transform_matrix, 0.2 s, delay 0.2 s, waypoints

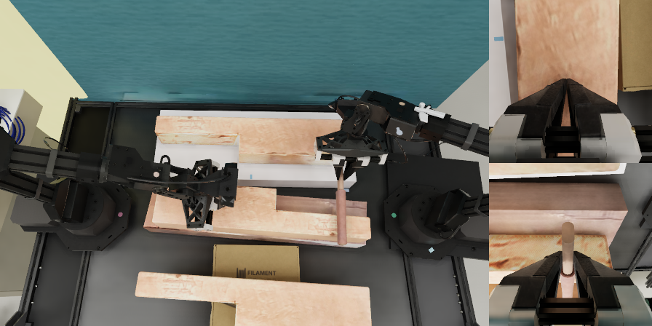R 73 -196 178, -40 0 -92, -4 -100 1, 11. L 0 86 160, -3 -49 -87, -100 5 1, 0. Camera -182 29 915, 35 1 -94, 2 -100 0
right matrix: 0.917 -0.041 -0.396 0.073 -0.043 -0.999 0.002 -0.196 -0.396 0.015 -0.918 0.178; gripper: 0.011
left matrix: -0.042 -0.999 -0.031 0.000 -0.869 0.052 -0.491 0.086 0.492 0.006 -0.870 0.160; gripper: 0.000

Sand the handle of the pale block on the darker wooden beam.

right matrix: 0.907 -0.054 -0.417 0.076 -0.054 -0.998 0.013 -0.240 -0.417 0.010 -0.909 0.177; gripper: 0.000
left matrix: -0.046 -0.999 -0.025 0.000 -0.889 0.052 -0.455 0.092 0.456 0.001 -0.890 0.150
